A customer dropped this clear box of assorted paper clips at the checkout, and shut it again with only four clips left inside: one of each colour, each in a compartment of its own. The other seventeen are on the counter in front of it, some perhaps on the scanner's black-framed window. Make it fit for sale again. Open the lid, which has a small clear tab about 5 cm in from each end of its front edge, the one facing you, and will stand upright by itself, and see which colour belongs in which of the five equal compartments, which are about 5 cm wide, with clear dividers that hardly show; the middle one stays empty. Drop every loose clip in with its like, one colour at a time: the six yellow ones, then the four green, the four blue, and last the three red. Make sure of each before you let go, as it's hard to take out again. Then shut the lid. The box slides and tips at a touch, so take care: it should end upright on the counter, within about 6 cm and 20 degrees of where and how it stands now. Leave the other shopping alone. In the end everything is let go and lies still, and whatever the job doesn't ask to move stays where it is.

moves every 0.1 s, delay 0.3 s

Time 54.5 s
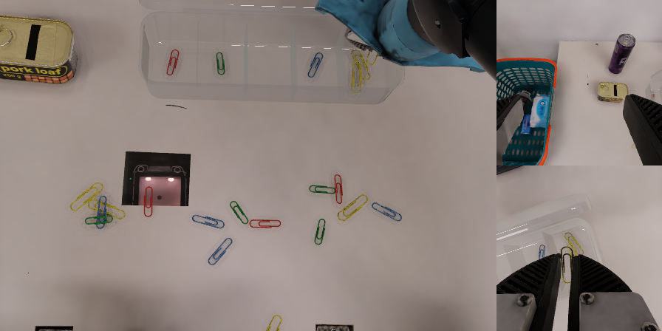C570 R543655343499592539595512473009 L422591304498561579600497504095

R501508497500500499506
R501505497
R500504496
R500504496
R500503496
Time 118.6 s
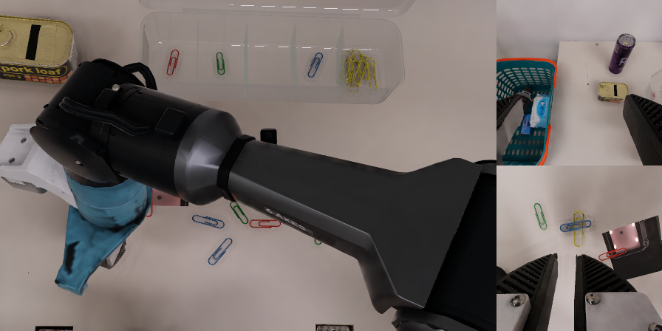C570 R480665292496600495534506594015 L422591304498561579600497504095

R501499503
R501499503
R501499503
R500499503
hold
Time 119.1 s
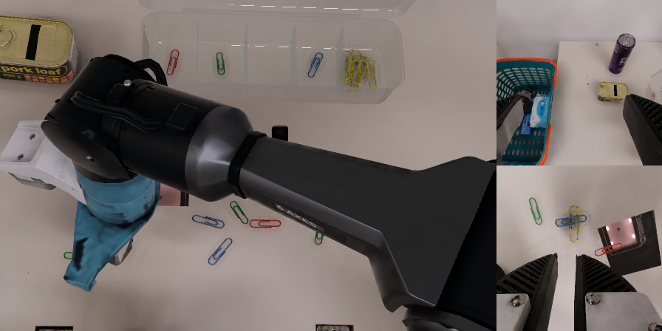C570 R481665293496600495534506594015 L422591304498561579600497504095

hold
hold
hold
R487507498500500499495
R474513497500500498495
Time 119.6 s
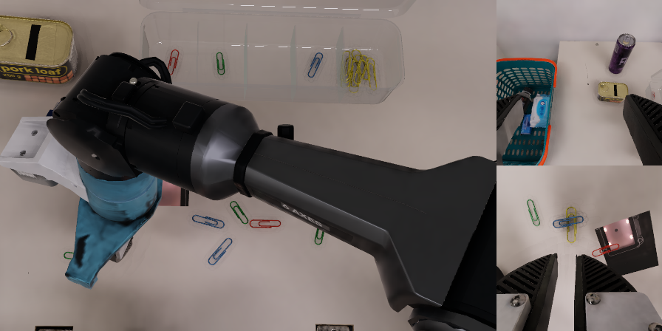C570 R481665294495600495535506594015 L422591304498561579600497504095

R476512498500501499495
R481516496499501498495
R485518497499501497495
R488516499499501498495
R493513499
R496510499
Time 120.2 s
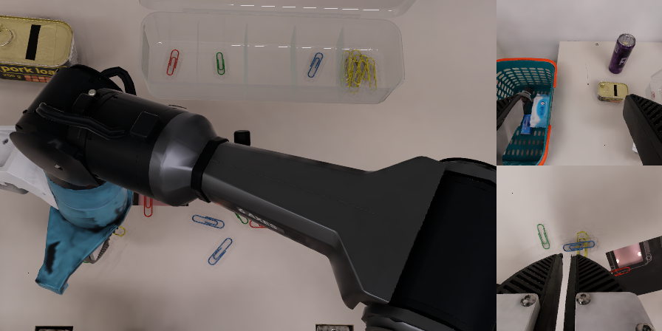C570 R474668293495600495534506594004 L422591304498561579600497504095

R496509499
R497512499
R499515498500500499507
R500514497
R500511497
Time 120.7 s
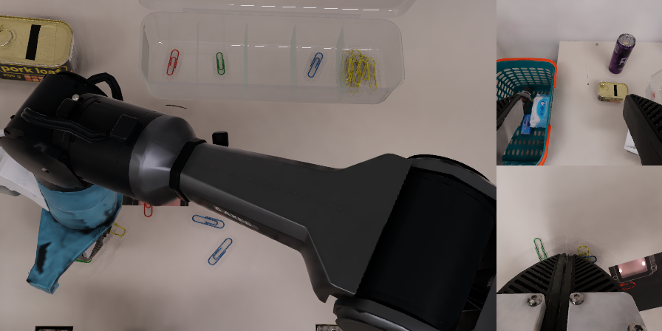C570 R472672293496600495535506593000 L422591304498561579600497504095

R500510497
R501510497
R502510493
R504510488
R506510484
R508510481499500497500
R510510480498500496500
R512510479498500496500
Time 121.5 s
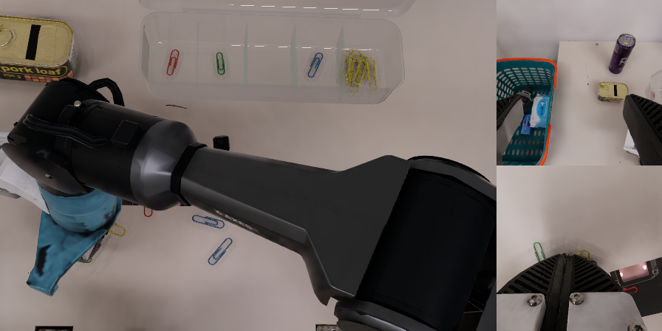C570 R471673293494600496535506593000 L422591304498561579600497504095

R513509479498500496500
R514509478498500495500
R514509478498500495500
R514508479498500495500
R514508479498500495500
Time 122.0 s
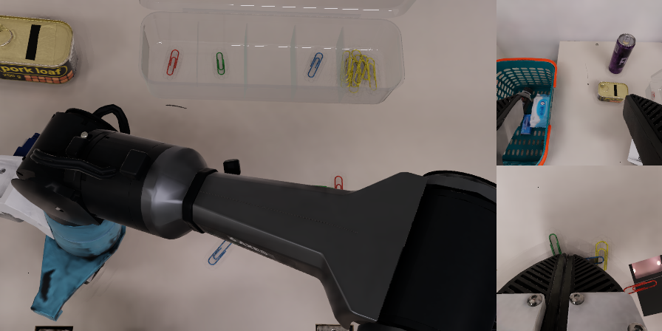C570 R472673288492600497535506594000 L422591304498561579600497504095

R514508479498500496500
R512508484498500496500
R511508489498500496500
R510501492498500495500
R509494493498500495500
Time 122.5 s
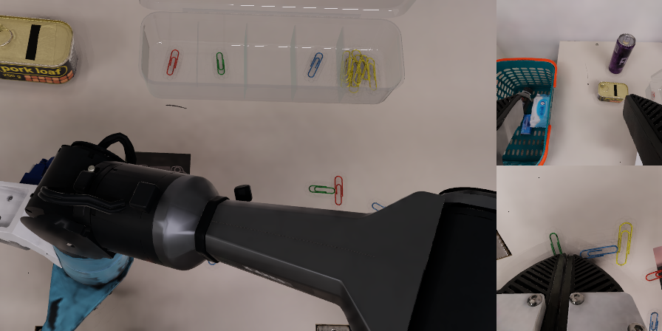C570 R475674282493600497535506594000 L422591304498561579600497504095

R509485493498500495526
R507476494499500496526
R504476509500500499517
R503480521
R502486527501500501500
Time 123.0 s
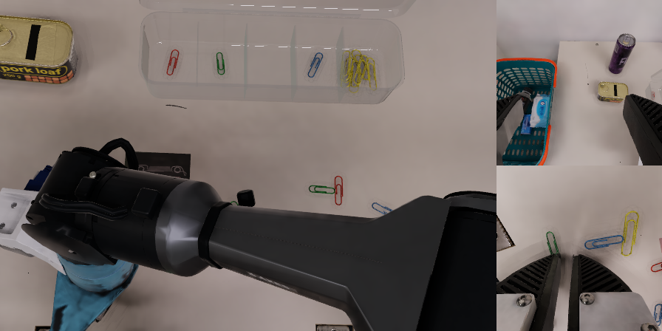C570 R476672280495600496535506593016 L422591304498561579600497504095

R502490521
R503493516
R503494514500499500500
R502495515
R502496514
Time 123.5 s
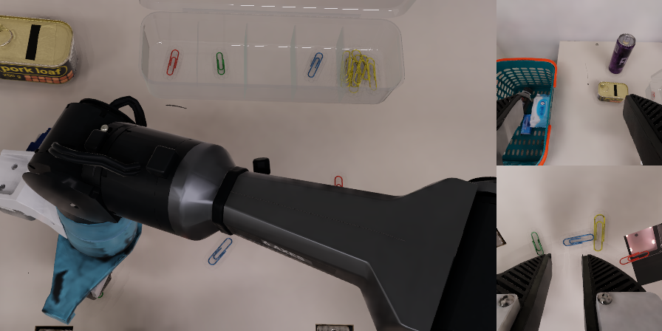C570 R477667287494600496536506593026 L422591304498561579600497504095

R502496512
R502497510
R502497509500499499500
R502497509
R502498507
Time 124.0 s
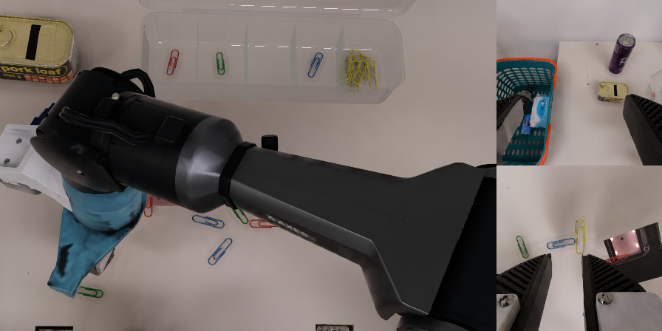C570 R477665292493600497536506593026 L422591304498561579600497504095

R501498505
R501499503
R501499501
R502499501
R501499501
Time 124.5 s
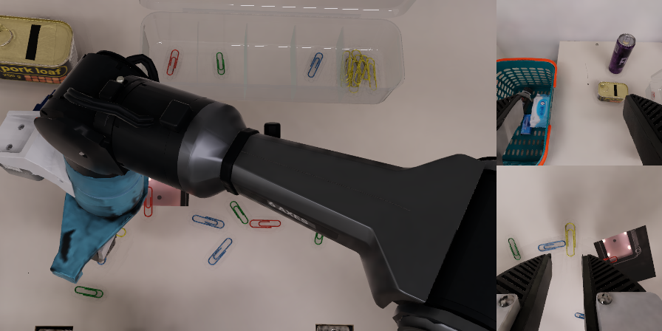C570 R477665295492600497535505593026 L422591304498561579600497504095

hold
hold
hold
hold
hold
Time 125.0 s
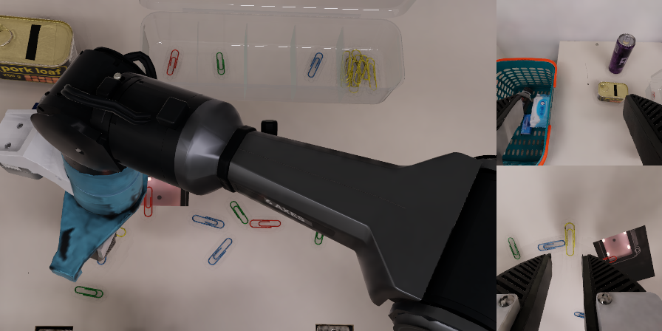C570 R477665295493600497535505594026 L422591304498561579600497504095

R494505502
R489509504
R486511505499500499500
R488509503
R491508501
R494508500499500499500
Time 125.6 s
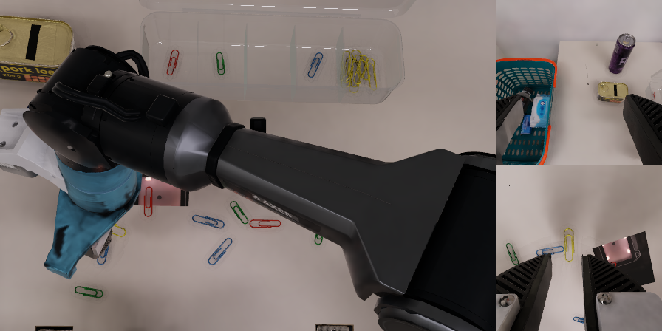C570 R475666296494600496535506594026 L422591304498561579600497504095

R495508500
R495508499499500499500
R497505499
R498505498
R498506498
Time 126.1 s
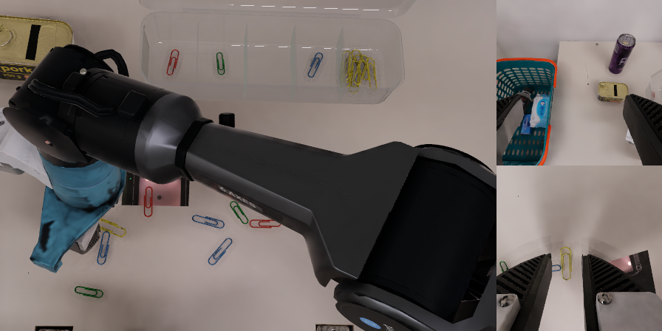C570 R472670298496600495535506594026 L422591304498561579600497504095

R498505498
R499504497
R499502497
R499502497
R499502498
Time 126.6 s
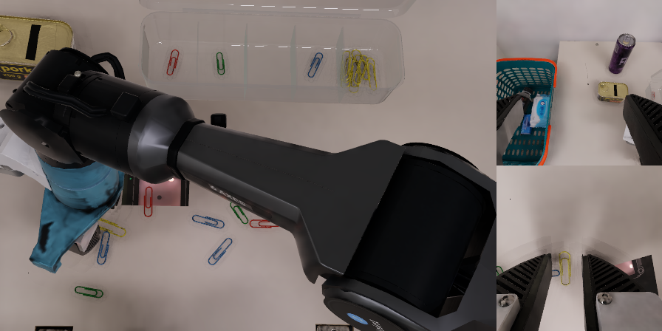C570 R472672298497600495535506593026 L422591304498561579600497504095

R499502498
R499502498
R499502498
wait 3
R500502499
R500505499
R500506500
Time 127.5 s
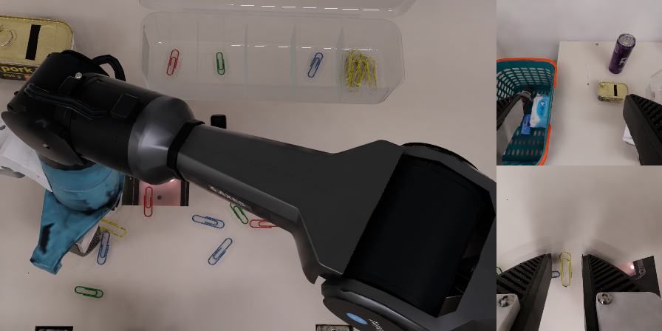C570 R472673298497600495535506593026 L422591304498561579600497504095

R500508500
R500509500
R500509500
R500509500
R500509500
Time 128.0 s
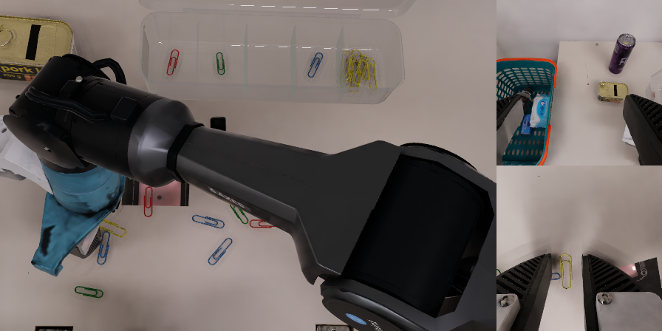C570 R472674297496600495535506593026 L422591304498561579600497504095

R500510500500500499495
R500509500500500499495
R500509500500500499494
R501509499500500499494
R501509499500500499494
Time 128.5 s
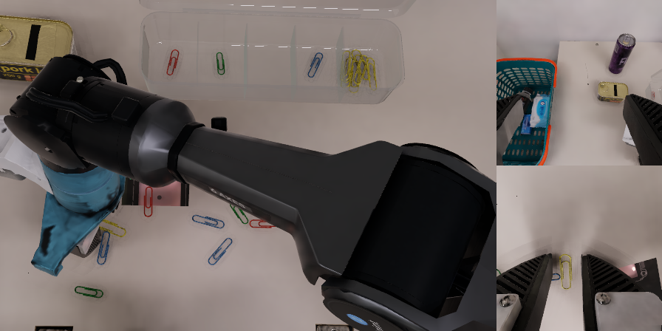C570 R472674297496600495535506593023 L422591304498561579600497504095

R501509498499500499494
R502509498499500498494
R502509498499500498494
R502509498499500498495
R502509497499500498495
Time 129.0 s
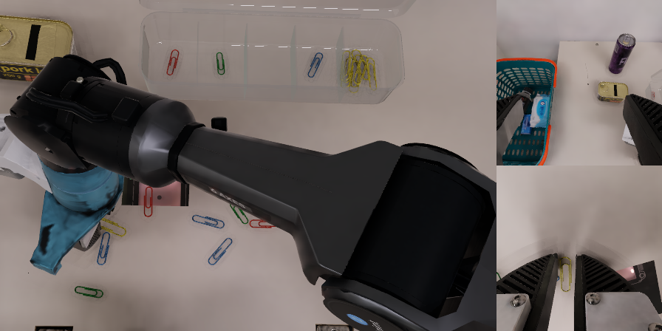C570 R472674298495600496535506593014 L422591304498561579600497504095

R502509497499500498495
R502509497499500498495
R502509497499500498495
R502509497499500498507
R502509497
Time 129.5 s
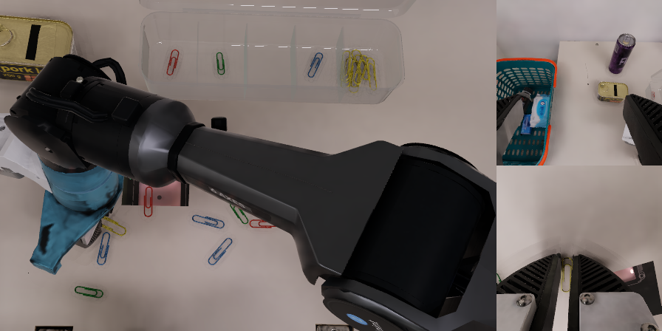C570 R472674298495600496535505594009 L422591304498561579600497504095

R502509497
R502509497
R502509497
R502509497
R502509497
R502509497
R503497497500500499500
R503485498500500500500
R518475503502503501500
R533465509504507502500
R541466515506509503500
R544473521506510502500
R543481523507510501500
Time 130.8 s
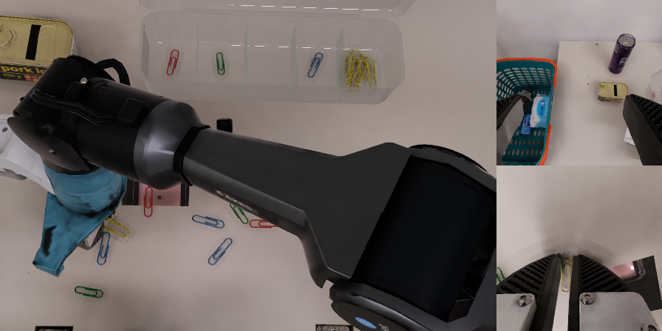C570 R474671297495600496536505593009 L422591304498561579600497504095

R529486518506507501500
R529486517506506502500
R532485519506507502500
R539483521507508502500
R529485518506506501500
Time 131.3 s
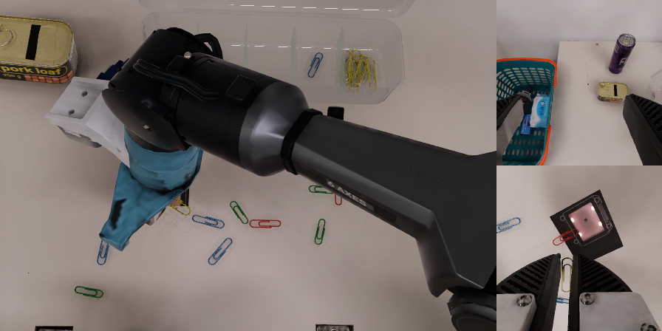C570 R489664303494600502546501589009 L422591304498561579600497504095

R529486517506506501500
R533485518506507502500
R540484520507508502500
R530486517506506501500
R530486517506505501500
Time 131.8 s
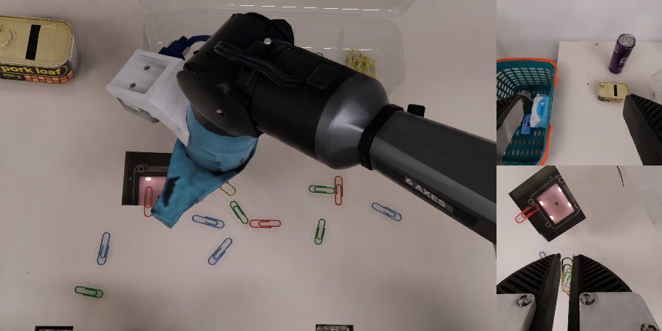C570 R500662308493600507553498585009 L422591304498561579600497504095

R534486518506506501500
R541484520507507501500
R530486516506505500500
R530486515506505500500
R534486517507506500500
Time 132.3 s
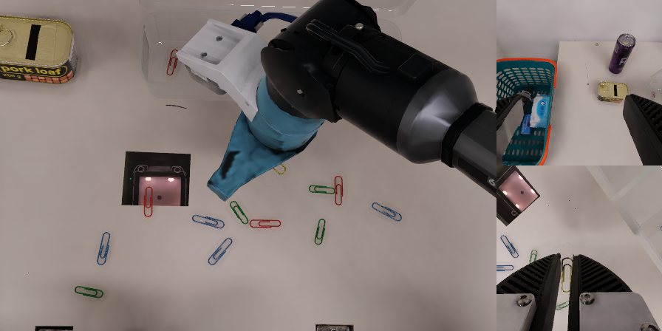C570 R515658314492599513563495577009 L422591304498561579600497504095

R541485519507507501500
R531487515506505500500
R530487517506505500500
R533486520507506500500
R539484523508508500500
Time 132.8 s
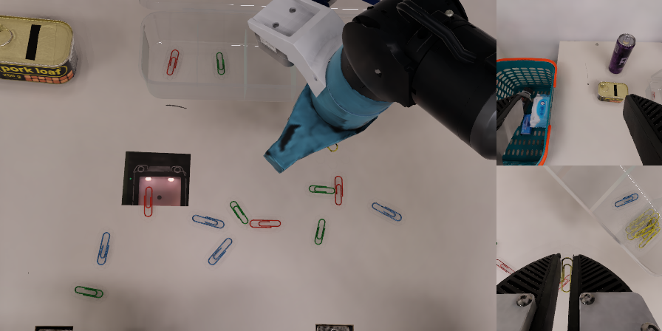C570 R528655320493598519571492570009 L422591304498561579600497504095

R531485530509511501500
R520487533510512501500
R512488535510512500500
R507490527508509500500
R506494524507508500500
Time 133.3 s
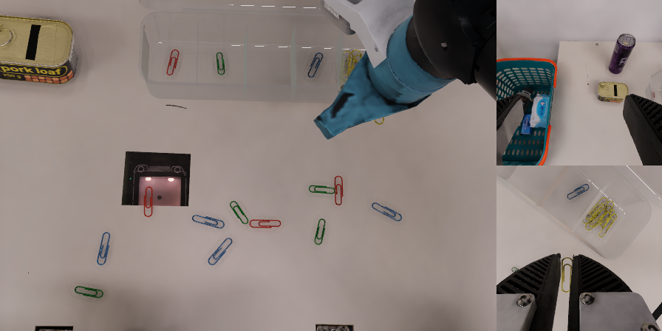C570 R539653328494596526578488561009 L422591304498561579600497504095

R505496521506507500500
R505497521506506500500
R504496520505505500500
R504495518505505500500
R504495517505504500500
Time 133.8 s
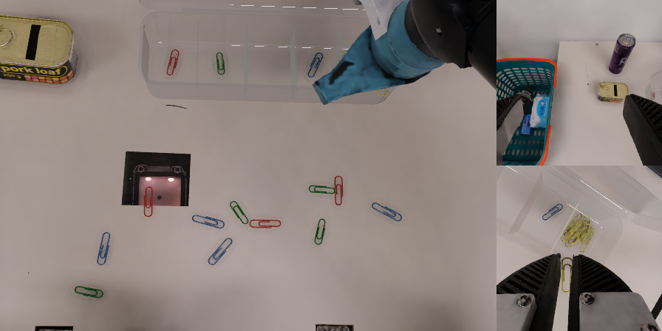C570 R540653336497595533585485551009 L422591304498561579600497504095

R504495516505504500500
R504495516505504500500
R503494515504504500500
R503493512504503500500
R503492510503502500500
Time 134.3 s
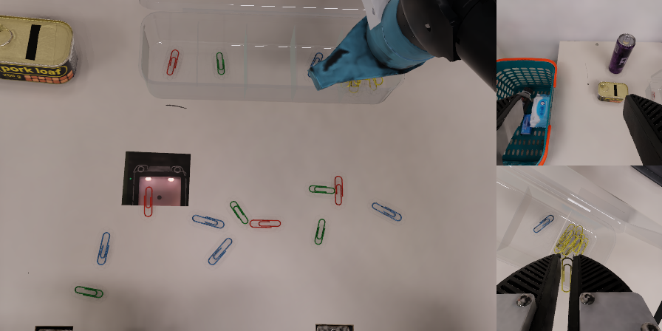C570 R540655339499594535587484547009 L422591304498561579600497504095

R503491509503501500500
R503492508503500500500
R504492507503500500500
R503492507
R502492506
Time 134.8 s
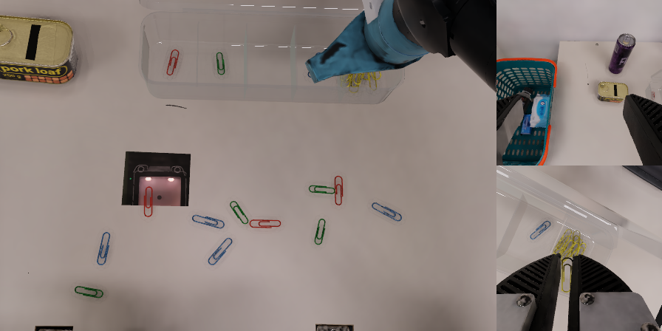C570 R540655341499593536588484544009 L422591304498561579600497504095

R501494504
R501496502
R501498501
R501498500
R500498500
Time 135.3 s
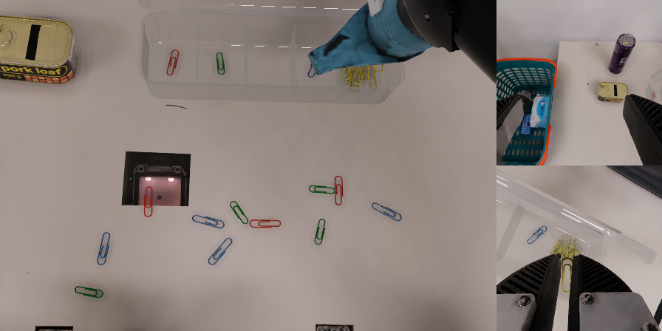C570 R541654343499593538589483543009 L422591304498561579600497504095

hold
hold
hold
hold
hold
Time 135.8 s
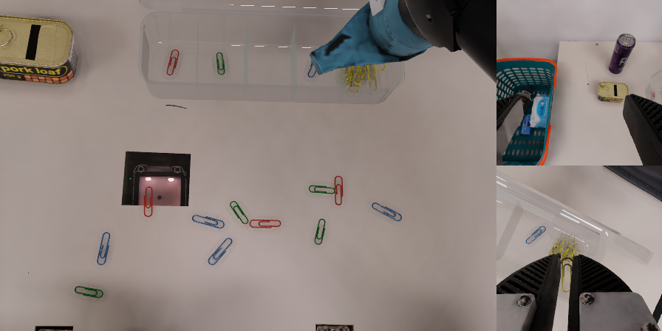C570 R541654343499592538588483543009 L422591304498561579600497504095

R499510501
R499519501
R499524500
R501527497
R501521496497501499514
R501514496497501499506
R501510496
R501509496
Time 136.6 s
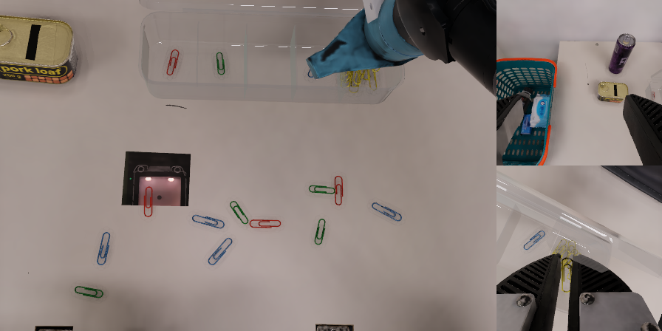C570 R541657344499591541588482544012 L422591304498561579600497504095

R501509496
R500509496
R500508496
R501492490497504501500
R501475484495507502500
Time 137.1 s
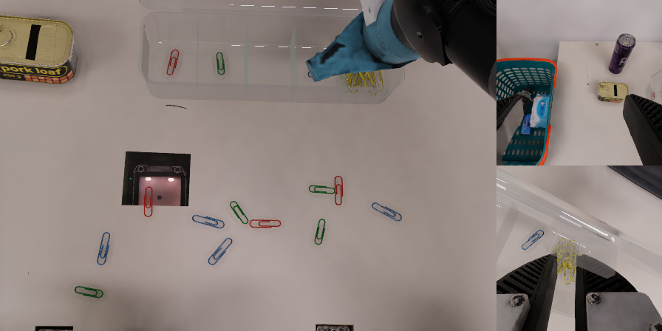C570 R541659344499592540588482544016 L422591304498561579600497504095

R500472472493512504506
R497473463493515506506
R497483467494513506500
R496492464493513505507
R495500458492514505506
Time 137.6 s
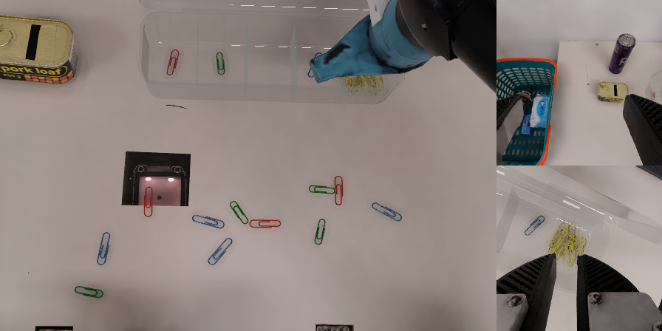C570 R542655339502594534592485537019 L422591304498561579600497504095

R495501461492512505500
R492506461492513505500
R488509461491514506500
R489508467493512505500
R488509465492513505500
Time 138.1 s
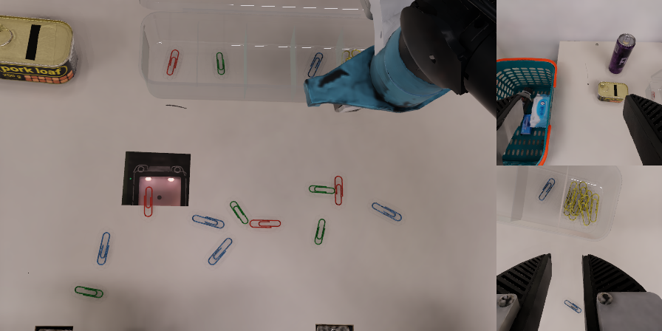C570 R541653325502597526598493521026 L422591304498561579600497504095

R487511463492514505500
R489509468493513505500
R488510466492513505500
R488509468492512505500
R488508468493512505500
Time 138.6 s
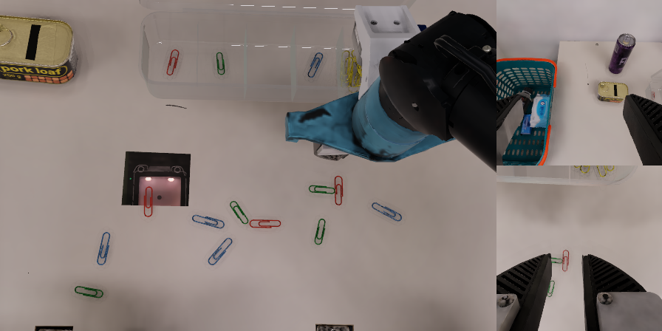C570 R536658312500599516600500504026 L422591304498561579600497504095

R492505477495509504500
R493503481496507503500
R493503484496506503500
R492503484497506503500
R493502485497506503500
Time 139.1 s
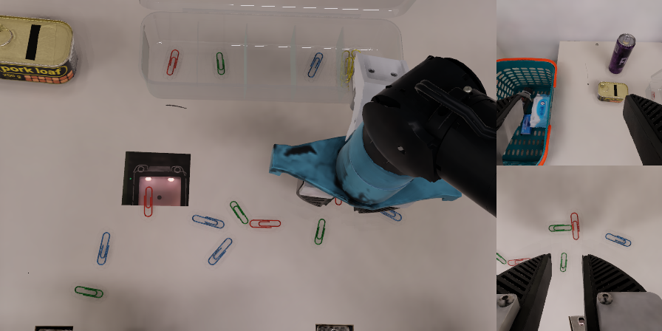C570 R533662301498600508599503489026 L422591304498561579600497504095

R493502488498505503500
R494501489498504503500
R494501490498504503500
R494501490498504503500
R495501491498504503500
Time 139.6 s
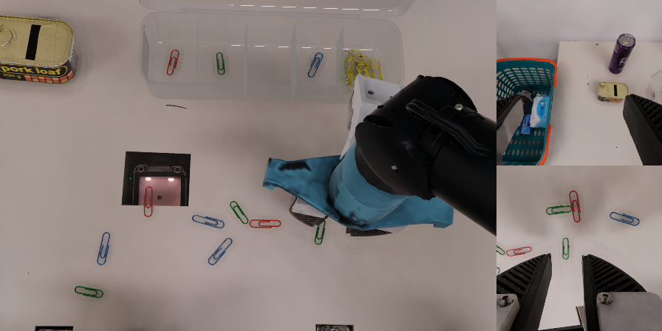C570 R531664296497600504598504481026 L422591304498561579600497504095

R496499493499502503500
R497498495
R497498497
R497498497
R497498497
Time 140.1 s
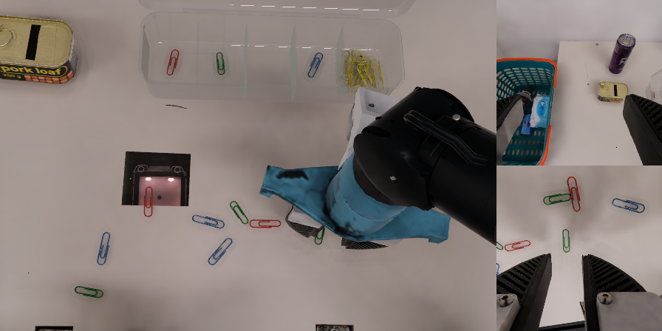C570 R531665294495600502597505478026 L422591304498561579600497504095

R498498497
R498498498
R499499499
hold
hold
hold
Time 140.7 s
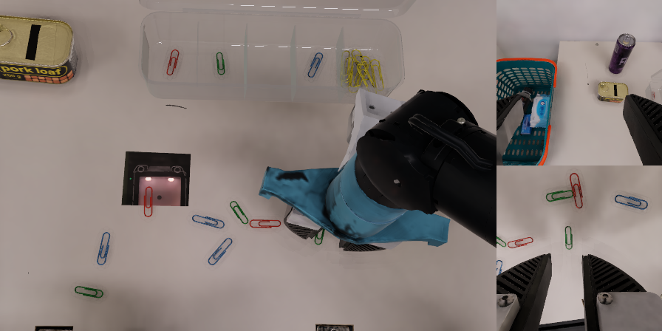C570 R530664293493600502597507477026 L422591304498561579600497504095

R500507504500501499500
R500514509
R500513509
R500516507499501500500
R501517506
R502517505499501499500
R501515503
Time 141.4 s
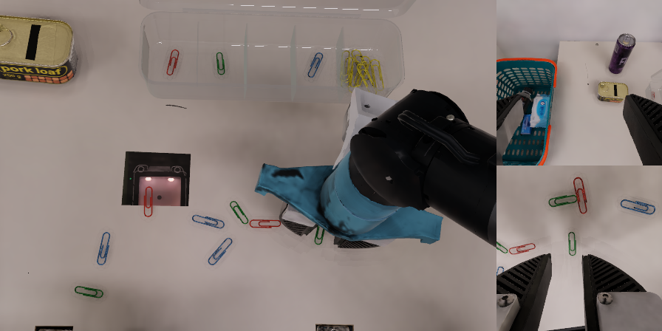C570 R529667295493600503597507476026 L422591304498561579600497504095

R501513502
R501513502
R502513501
R502513501
R502512501
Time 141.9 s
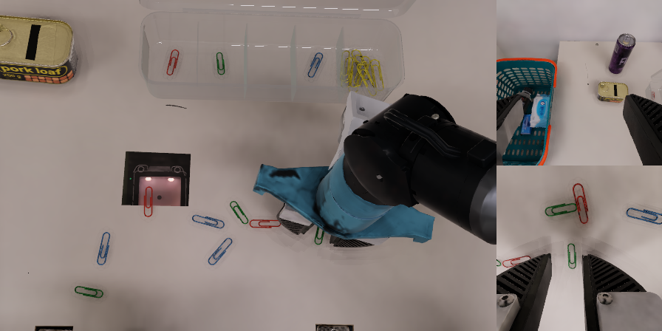C570 R529671296493600502597507476026 L422591304498561579600497504095

R501510501
R502509501
R502509501500500499495
R502509501500500499495
R501509501499500500494
R502509500499501499494
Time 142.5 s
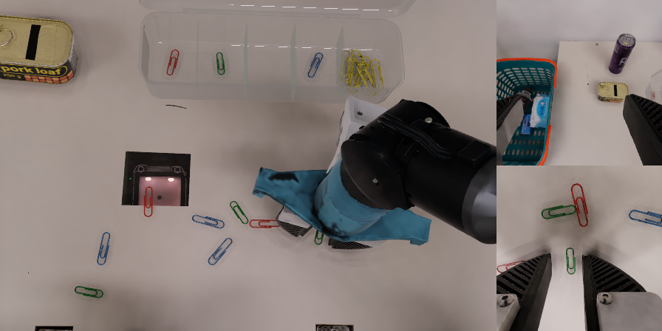C570 R529673296493600502597507475026 L422591304498561579600497504095

R502509500499500499494
R502509500499500499494
R502508500499500499494
R501507500499500499494
R502507499499500499495
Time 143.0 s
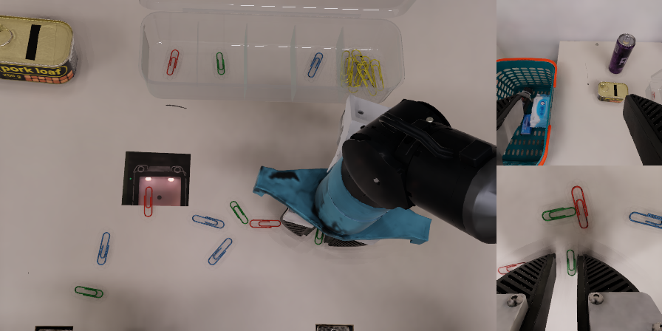C570 R529674296493600503597508475018 L422591304498561579600497504095

R502506499499500499495
R502506499499500499495
R502506499499500499495
R502506498499500499495
R502506498499500499495
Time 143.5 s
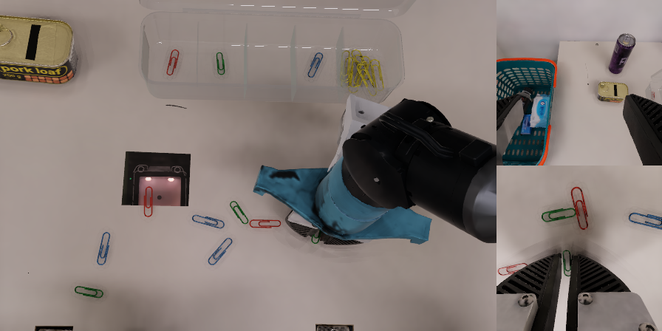C570 R529674297493600503596508475008 L422591304498561579600497504095

R502506498499500499495
R502506498499500499507
R502506498
R502506498
R502506498
R502506498
R502506498
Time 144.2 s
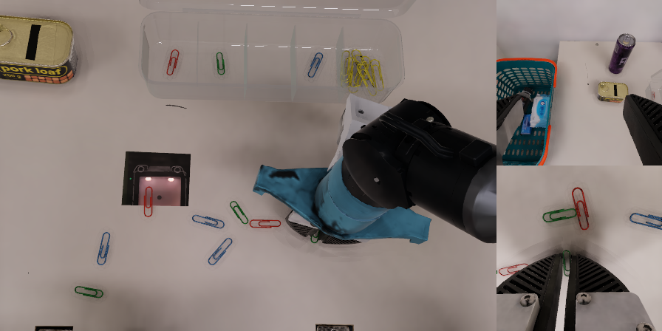C570 R529674297493600503596508475006 L422591304498561579600497504095

R502506498
R502506498
R502493498
R501481499
R492469508502496497500
R482459519506492496500
R475463528510489495500
R474470531511488494500
R476479530510488493500
R477481530509488493500
R476481531510488493500
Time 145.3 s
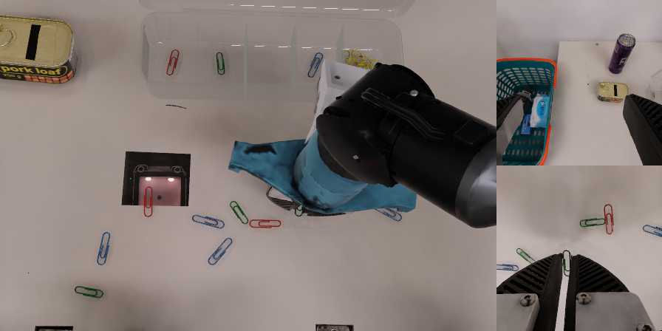C570 R523664301494599508598508482006 L422591304498561579600497504095

R476480531510489493500
R476480532511488493500
R477480534511488493500
R479481533511487493500
R486485537511487492500
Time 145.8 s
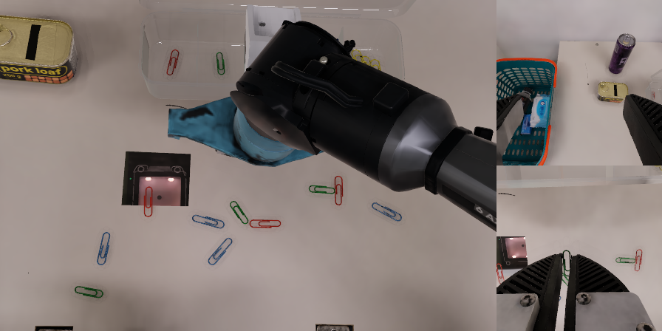C570 R511657313497598521600503499006 L422591304498561579600497504095

R493488538511487492500
R498491536510488493500
R499492528508492495500
R500495526507494497500
R500497524506495498500
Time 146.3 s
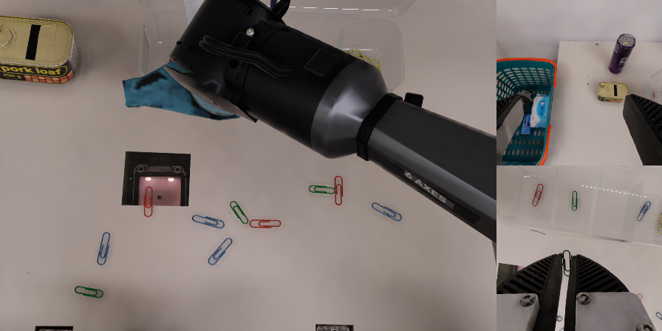C570 R503653326501594535598493518006 L422591304498561579600497504095

R500499523506495498500
R500498521505496499500
R500497518505497499500
R500497516504497499500
R500497516504497499500
